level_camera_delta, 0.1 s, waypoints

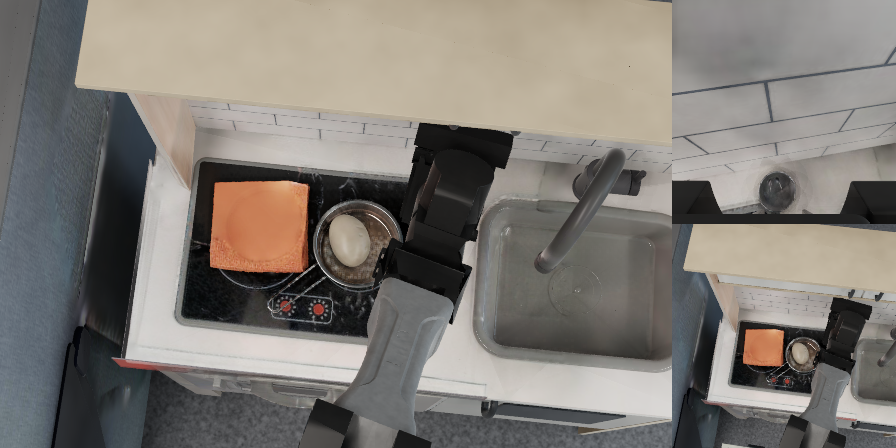R 120 1173 306, 20 67 72, 96 0 -27, 31. Camera 1217, 0 98 22, 100 0 0

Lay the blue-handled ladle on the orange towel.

R494524490494499502501
